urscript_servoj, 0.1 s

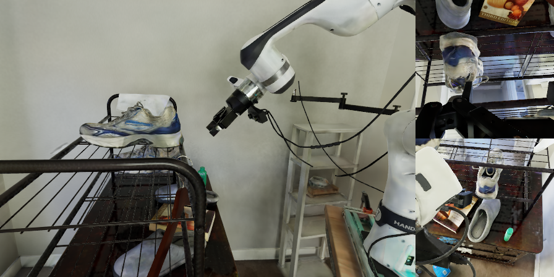R joints 10 -9 -20 -140 63 153 -89, 569 -54 317, 58 35 -74, -47 88 5, 88. Camera 301 677 512, 34 -90 -27, -93 -36 5
servoj([0.1727, -0.1500, -0.3455, -2.4473, 1.0926, 2.6751, -1.5612])
rq_move(1)

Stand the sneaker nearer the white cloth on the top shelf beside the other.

servoj([0.1796, 0.0291, -0.3757, -2.3118, 1.2726, 2.6620, -1.7304])
rq_move(2)
